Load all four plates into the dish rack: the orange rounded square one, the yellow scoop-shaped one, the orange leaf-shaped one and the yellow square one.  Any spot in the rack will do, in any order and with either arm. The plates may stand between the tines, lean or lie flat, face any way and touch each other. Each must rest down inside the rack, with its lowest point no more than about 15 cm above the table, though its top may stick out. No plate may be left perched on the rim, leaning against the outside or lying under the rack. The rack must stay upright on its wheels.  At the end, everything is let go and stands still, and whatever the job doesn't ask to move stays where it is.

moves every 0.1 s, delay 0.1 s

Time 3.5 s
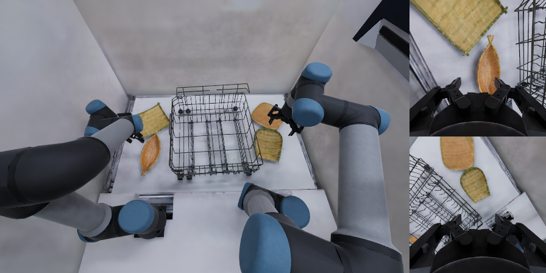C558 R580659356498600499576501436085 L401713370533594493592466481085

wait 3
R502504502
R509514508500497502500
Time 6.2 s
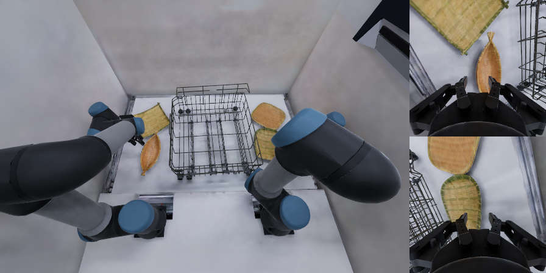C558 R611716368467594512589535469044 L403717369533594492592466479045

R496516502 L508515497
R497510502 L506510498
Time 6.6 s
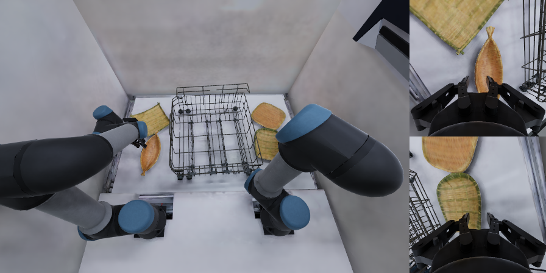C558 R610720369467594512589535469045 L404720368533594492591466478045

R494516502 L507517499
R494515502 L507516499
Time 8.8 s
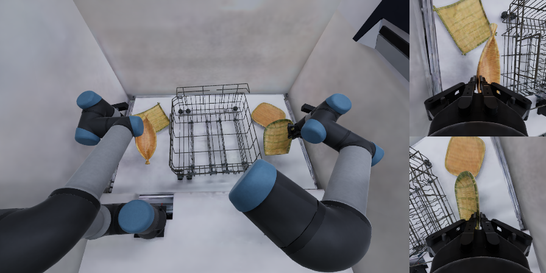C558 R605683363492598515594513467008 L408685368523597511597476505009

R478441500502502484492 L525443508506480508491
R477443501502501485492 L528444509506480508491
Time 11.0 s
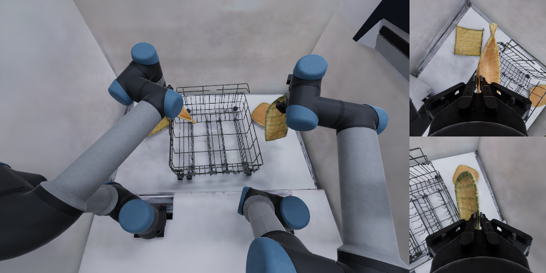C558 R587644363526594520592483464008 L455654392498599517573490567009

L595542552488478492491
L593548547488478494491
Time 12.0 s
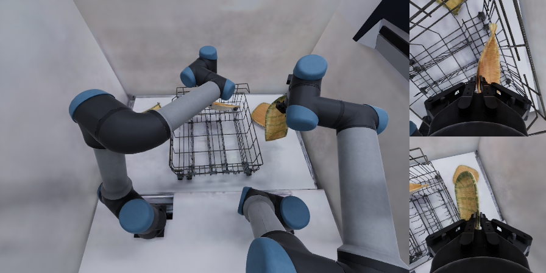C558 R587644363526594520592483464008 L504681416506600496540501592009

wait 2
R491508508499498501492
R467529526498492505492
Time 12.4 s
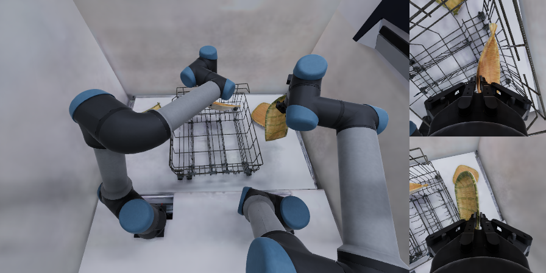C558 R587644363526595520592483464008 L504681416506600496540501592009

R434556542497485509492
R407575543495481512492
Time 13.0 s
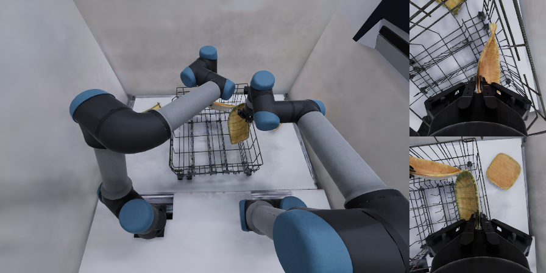C558 R550672378507598518599495489008 L504681416506600496540501592009

R499502499
R499502499
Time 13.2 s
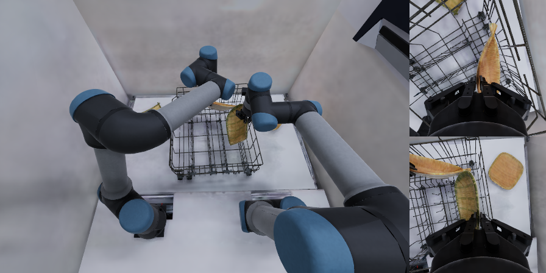C558 R549673378506598518599495490008 L504681416506600496540501592009

R499502499
R500502500
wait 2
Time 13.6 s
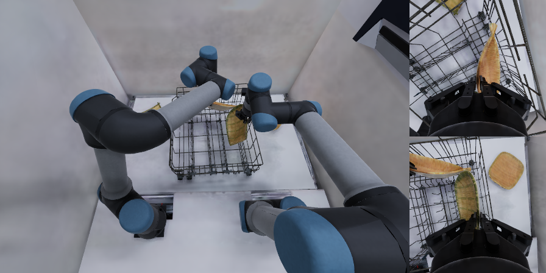C558 R549674378506598517599495490008 L504681416506600496540501592009

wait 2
R498505499 L497505502500497500491
R497509499499500499492 L493510504501494500491
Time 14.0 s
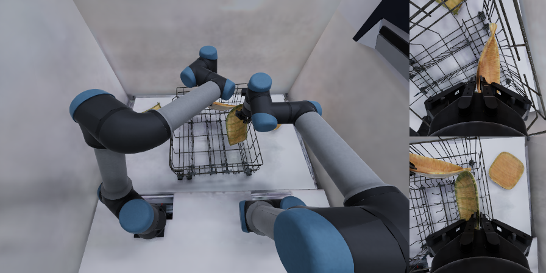C558 R549674378506598517599496490008 L504682416506600496540501592009

R496512499 L490513505501491500491
R497511500 L489513505501491499491
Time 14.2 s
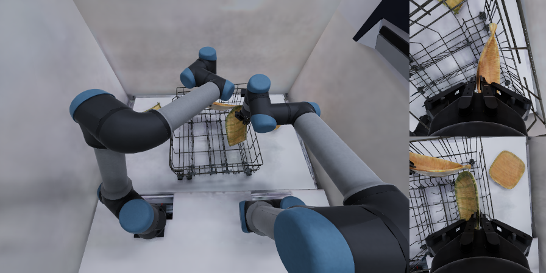C558 R548676378507598517599495490008 L503683417506600497536501593009

R497511500499499499492 L489513505501492499491
R497511499 L489515505501493499491
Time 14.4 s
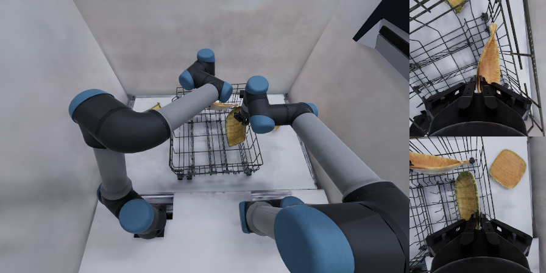C558 R548678378507598517599495490008 L502685417507600498531500595009

R497511499 L489515505501493500491
R497510499499500499492 L489515505500493500491
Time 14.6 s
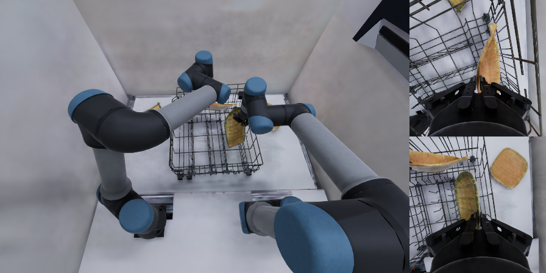C558 R547679378507598516599494491008 L500688418507600499527499596009

R497510499 L488515504500494500491
R497510499499500498492 L488516504500494500491
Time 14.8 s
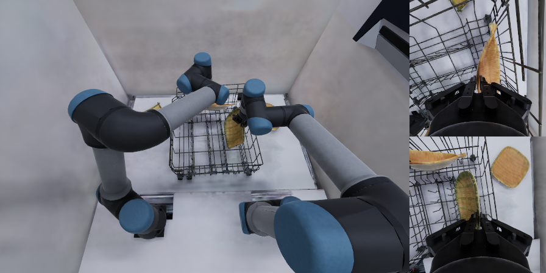C558 R547681378508598516599494491008 L499690419507600500523499597009

R497510499 L488516504501494500491
R497509500 L489516504501493500491
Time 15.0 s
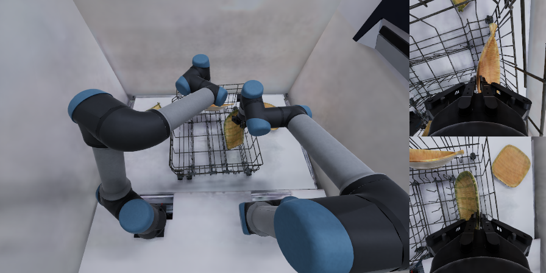C558 R546683378509598515599493491008 L497692420508600500519498598009

R497509499499499499492 L488516504501494500491
R498509499 L488516504500494500491
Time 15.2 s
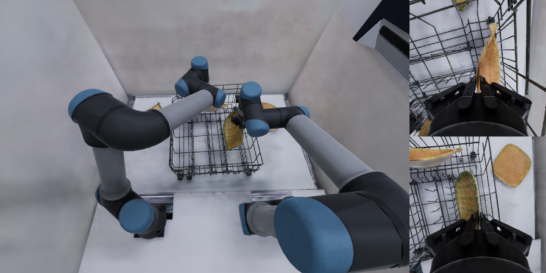C558 R545684378509598515599492491008 L496695421508600501515497599009

R498510499 L488515504500494500491
R498509499 L489514503500494500491
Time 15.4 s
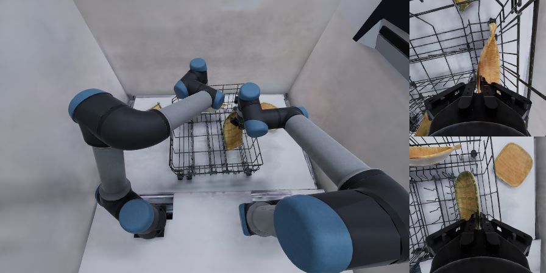C558 R545686377510598514599492492008 L494697422508600502512497599009

R497509499499500499492 L489514503501495500491
R498507499 L491512502501496501491
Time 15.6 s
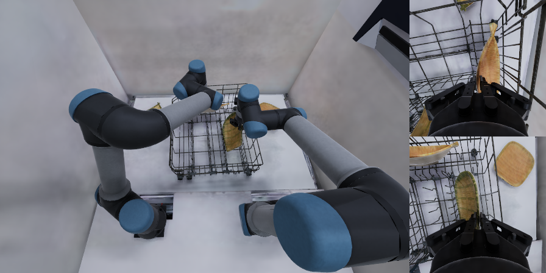C558 R545688377510598514599492492008 L493699422508600502508497600009

R498505500 L492509501500497501491
R499502500500500499537 L494506500500498500536
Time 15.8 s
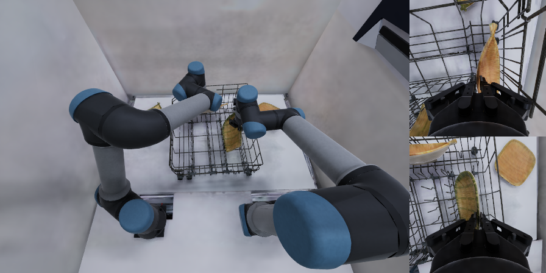C558 R544689377510599514599491492008 L492701423508600503506496600009

R500502500500500499537 L496504500500499500536
R501501500500500499537 L497503500500499500536
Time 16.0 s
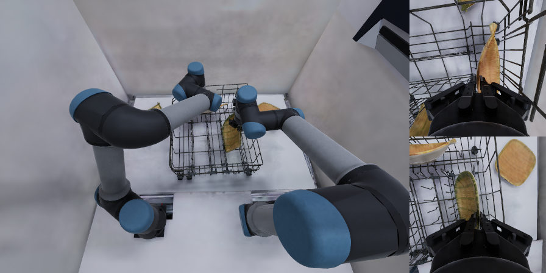C558 R544689377511599514599491492013 L491702423508600503505496600014

R500501500500500500527 L497501500500500500526
R500495499500500500515 L497493499500500500514
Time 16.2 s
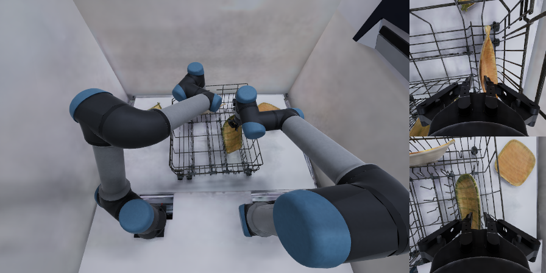C558 R544689377511598514599490492042 L491702423508600503505496600043

R499490498 L496484499
R498481497 L493470498502499500500
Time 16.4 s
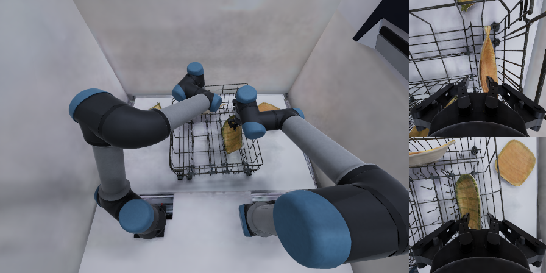C558 R544689377511598514599490492045 L491701423508600503505496600045

R497477497 L491462498505498499500
R500472500502500501500 L480459496512496498500
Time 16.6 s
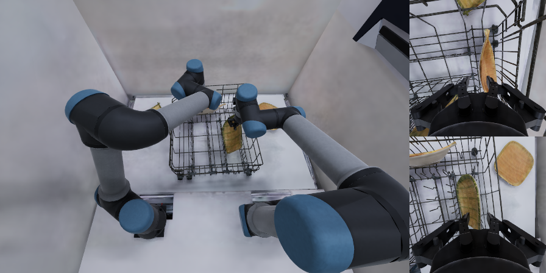C558 R544685376511599514599490492045 L490696422508600505505495600045

R503472503504501502500 L472462494518495497500
R511470510508502503500 L463463492521495497500
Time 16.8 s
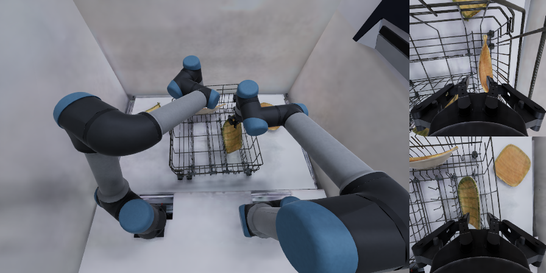C558 R543681376510598515599491492045 L487689421509599513502487599045

R516469516511503505500 L462462492521495497500
R521467521513504506500 L459461491521494497500
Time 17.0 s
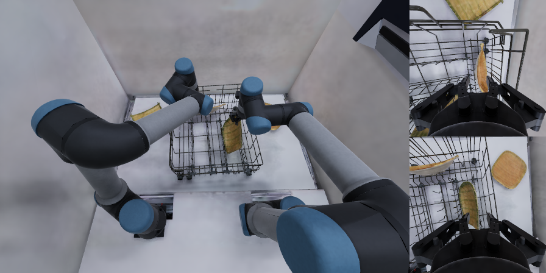C558 R545675378508598520599494490045 L481682420510596526499474597045

R523467523514504506500 L458461490521494497500
R526467525514504505500 L455461489521494498500
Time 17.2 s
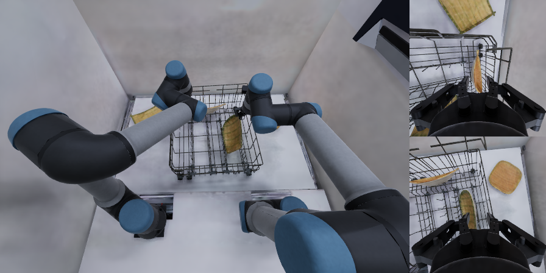C558 R549670382505596527599499487045 L474675418511591539495461592045

R527467527515504505500 L454461489521495498500
R527468526514504505500 L455463489520495499500
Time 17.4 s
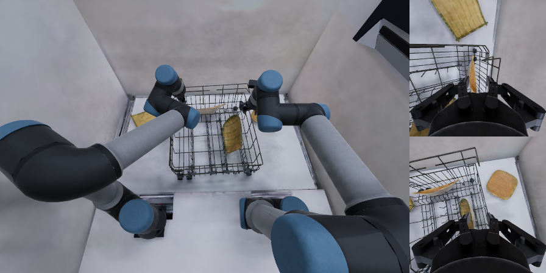C558 R554664387502593536599503485045 L466668417510585551492450586045

R526469525513503505500 L457464489519495499500
R517480515508502503500 L473478493511497499500
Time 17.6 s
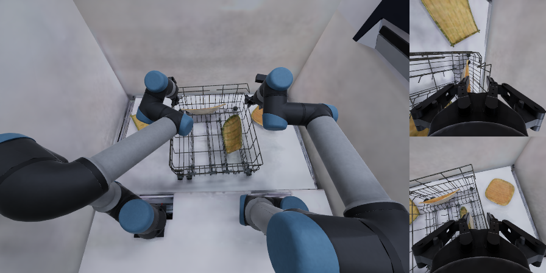C558 R559658392500590544598508483045 L458661415509578562489439579045

R507491507504501501500 L487491496505499499500
L498500499
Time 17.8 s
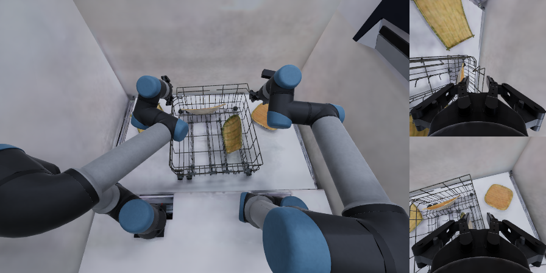C558 R562655395499588548598511482045 L454657413509573567487434574045

L498500499
L498499499
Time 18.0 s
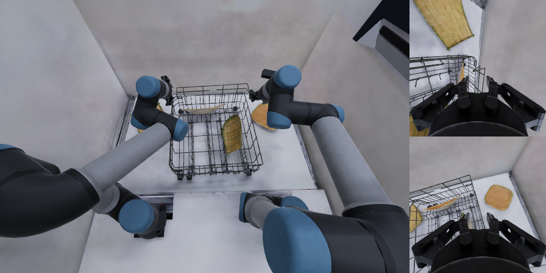C558 R561655395499587549598511482045 L454658413509573567487434574045

L498499499
hold
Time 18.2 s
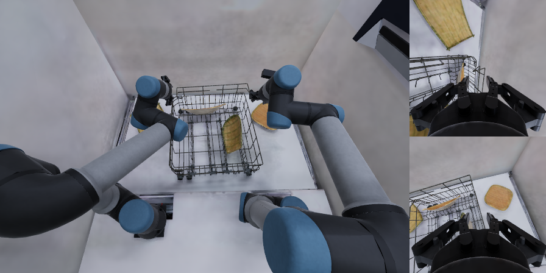C558 R561655395499587549598511482045 L453657413509573567487434574045

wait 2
L485520499497495501500
L450567491490485502500
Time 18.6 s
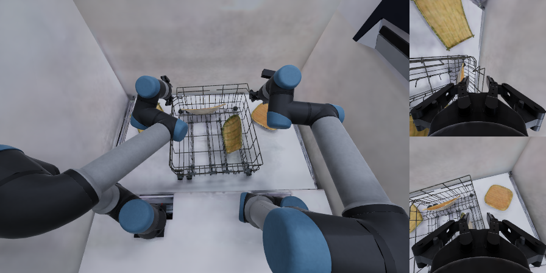C558 R561654395499587549598511482045 L452658413508574567486434574045

L406620473481472504500
L426593476485478503500
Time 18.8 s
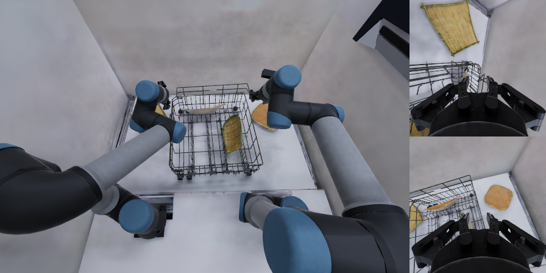C558 R562654395499587549598511482045 L438678410497580560476442578045

L418596459484476503500
L419591446484476502500
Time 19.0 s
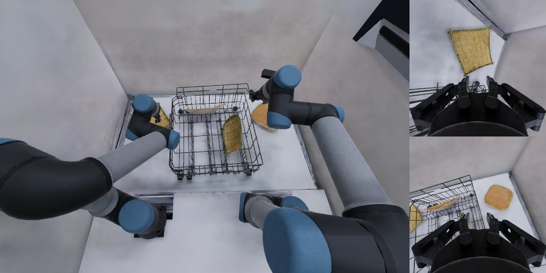C558 R562654395499587549598511482045 L427690405490584553469447579045

L430579451486479502500
L461542467492487501500
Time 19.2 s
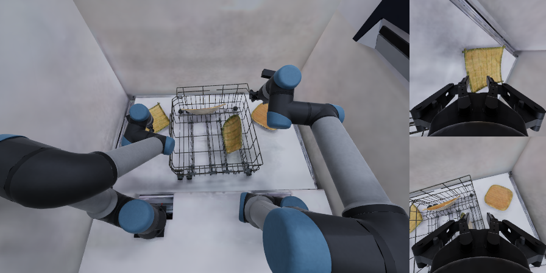C558 R562654395499587549598511482045 L408711392479590538454457577045

L487514488498495501500
L490511491498496500500
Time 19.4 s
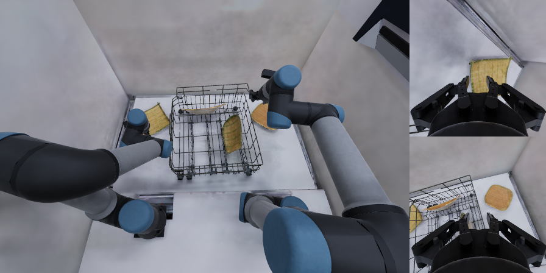C558 R562654395499587549598511482045 L406713390478590536452457577045

hold
hold
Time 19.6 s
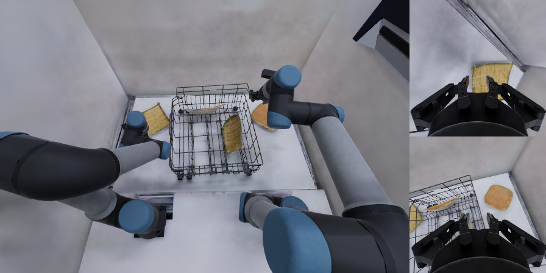C558 R562654395499587549598511482045 L405714389477591535451458576045

hold
hold
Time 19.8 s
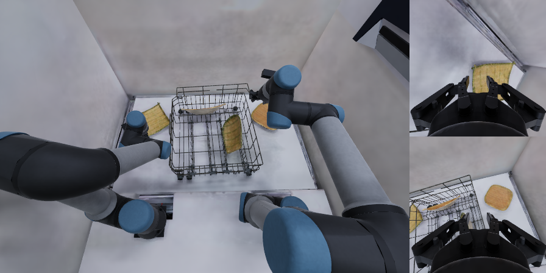C558 R562654395499587549598511482045 L405715389477591535451458576045

R511513507498504503500
R541547523496515509500
R580592536493530516500
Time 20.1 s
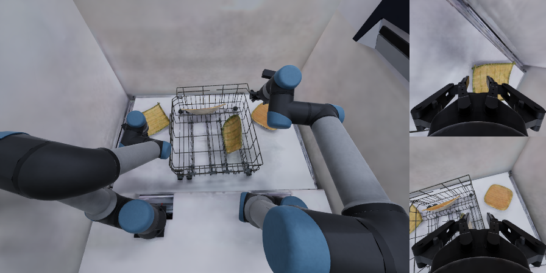C558 R564657397499588548597513479045 L405715389477591535451458576045

R564574526495525512500
R576588515494530515500
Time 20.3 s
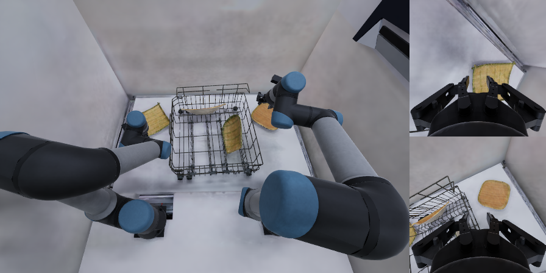C558 R578674403499590544590520460045 L405715389477591535451458576045

R584597501494534518500
R574587499495529516500
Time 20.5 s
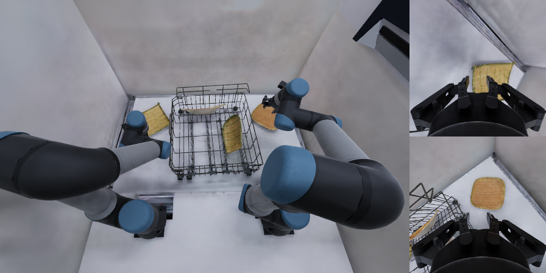C558 R596694406498592540574528439045 L405715389477591535451458576045

R556567490497524513500
R536545490498517509500
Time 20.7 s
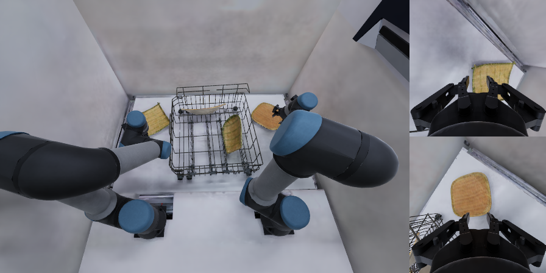C558 R604704405497592539565531430045 L405715389477591535451458576045

R531538490498514508500
R507509498500503502500
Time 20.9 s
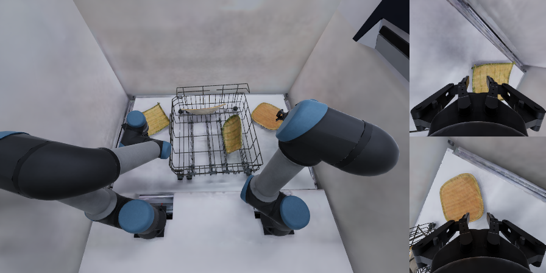C558 R611713402496593537554534423045 L405715389477591535451458576045

R500501500
R500500501
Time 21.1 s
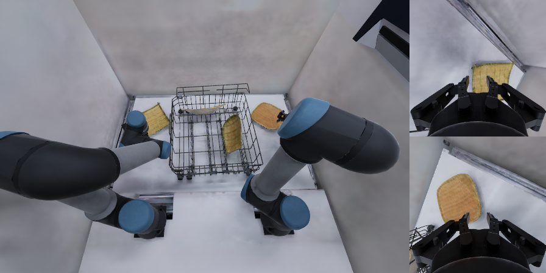C558 R612714402495593538553534422045 L405715389477591535451458576045

hold
hold
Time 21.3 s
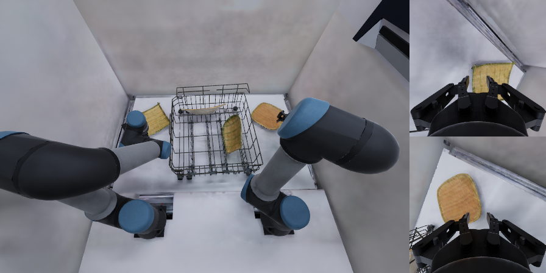C558 R612714402495593538553534422045 L405715389477591535451458576045

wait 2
R501505503 L499505502
R501510506 L497511504500501501500
R501514508 L496515505
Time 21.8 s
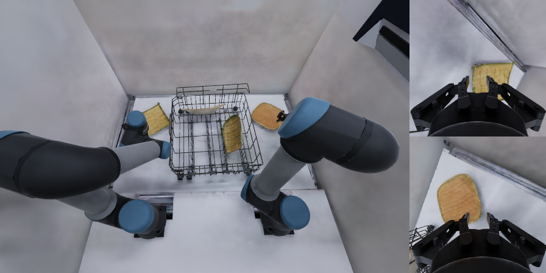C558 R612715403495593538553534422045 L405716389477591535451458576045

R501514508500499500500 L495515505
R501514508 L494516504
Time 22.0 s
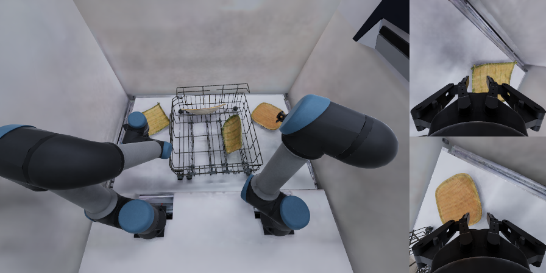C558 R612718404495592538553534422045 L405718390477591536452458577045

R501514508500498500500 L494516505
R500514508 L494515505
